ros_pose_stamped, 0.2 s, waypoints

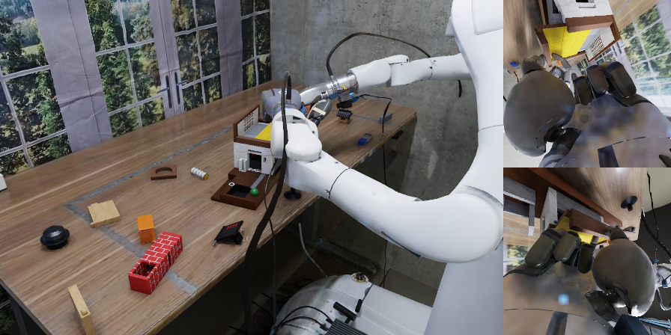R 411 -13 124, -6 52 -85, -98 -18 -4, 16, tips -66 -147 227, -63 -170 226, -38 -144 129, -10 -143 128, 2 -156 117. L 408 44 170, 33 -48 -81, 78 -34 52, 67, tips -74 125 224, -73 206 224, -30 148 125, -9 148 127, 6 160 114. Camera -58 863 550, 51 -71 -48, -81 -58 0
right_pose: {position: {x: 0.4115, y: -0.0128, z: 0.1235}, orientation: {x: -0.743, y: 0.612, z: 0.194, w: 0.189}}
right_gripper: {position: 0.0158}
right_thumb: {thumb_x: -0.0656, thumb_y: -0.1468, thumb_z: 0.2271}
right_index: {index_x: -0.0631, index_y: -0.1703, index_z: 0.2259}
right_middle: {middle_x: -0.0383, middle_y: -0.1437, middle_z: 0.1287}
right_ring: {ring_x: -0.0105, ring_y: -0.1432, ring_z: 0.1284}
right_little: {little_x: 0.0017, little_y: -0.1560, little_z: 0.1170}
left_pose: {position: {x: 0.4081, y: 0.0435, z: 0.1701}, orientation: {x: 0.818, y: 0.487, z: 0.019, w: 0.305}}
left_gripper: {position: 0.0674}
left_thumb: {thumb_x: -0.0739, thumb_y: 0.1247, thumb_z: 0.2244}
left_index: {index_x: -0.0733, index_y: 0.2056, index_z: 0.2245}
left_middle: {middle_x: -0.0303, middle_y: 0.1484, middle_z: 0.1245}
left_ring: {ring_x: -0.0090, ring_y: 0.1482, ring_z: 0.1270}
left_little: {little_x: 0.0064, little_y: 0.1599, little_z: 0.1137}

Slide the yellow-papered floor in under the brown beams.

right_pose: {position: {x: 0.4289, y: -0.0088, z: 0.1240}, orientation: {x: -0.741, y: 0.615, z: 0.189, w: 0.191}}
right_gripper: {position: 0.0179}
right_thumb: {thumb_x: -0.0655, thumb_y: -0.1470, thumb_z: 0.2270}
right_middle: {middle_x: -0.0383, middle_y: -0.1437, middle_z: 0.1286}
left_pose: {position: {x: 0.4081, y: 0.0432, z: 0.1693}, orientation: {x: 0.818, y: 0.487, z: 0.019, w: 0.305}}
left_gripper: {position: 0.0701}
left_thumb: {thumb_x: -0.0739, thumb_y: 0.1248, thumb_z: 0.2244}
left_index: {index_x: -0.0731, index_y: 0.2052, index_z: 0.2245}
